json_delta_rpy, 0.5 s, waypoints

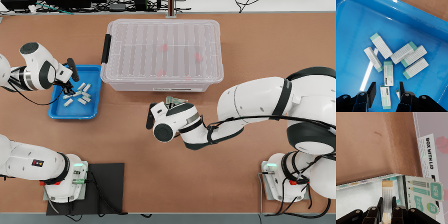R 270 13 65, 52 -9 -85, 83 -20 53, 18. L 407 554 65, -1 -1 -100, -92 -39 1, 42. Camera -82 21 1040, 35 1 -94, 0 -100 -1

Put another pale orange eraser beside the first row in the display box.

{"right": {"position": {"x": 0.1, "y": -4.4, "z": -1.5}, "rotation": {"roll": -0.2, "pitch": 0.0, "yaw": 0.0}, "grip": 0.01}, "left": {"position": {"x": 0.1, "y": 0.0, "z": -0.1}, "rotation": {"roll": 0.0, "pitch": 0.1, "yaw": 0.0}}}
